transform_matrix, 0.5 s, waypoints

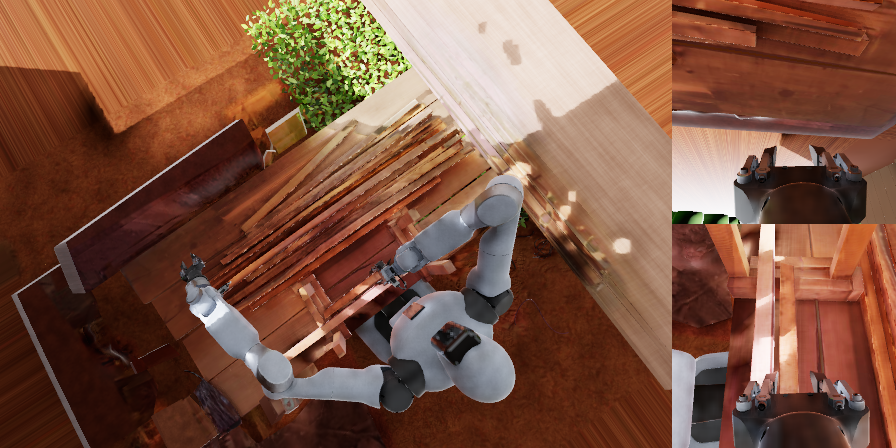R 253 9 141, 5 43 -90, 99 -11 0, 44. L 814 511 182, 74 6 -67, -9 100 -1, 46. Camera 377 91 1531, 10 -9 -99, -67 -74 -1
right matrix: 0.096 0.994 0.049 0.253 0.897 -0.108 0.430 0.009 0.432 0.002 -0.902 0.141; gripper: 0.044
left matrix: -0.667 -0.093 0.739 0.814 -0.068 0.996 0.063 0.511 -0.742 -0.008 -0.670 0.182; gripper: 0.046

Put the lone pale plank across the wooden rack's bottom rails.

right matrix: 0.097 0.994 0.048 0.253 0.897 -0.108 0.429 0.009 0.432 0.001 -0.902 0.141; gripper: 0.046
left matrix: -0.645 -0.097 0.758 0.817 -0.064 0.995 0.074 0.545 -0.761 -0.001 -0.648 0.196
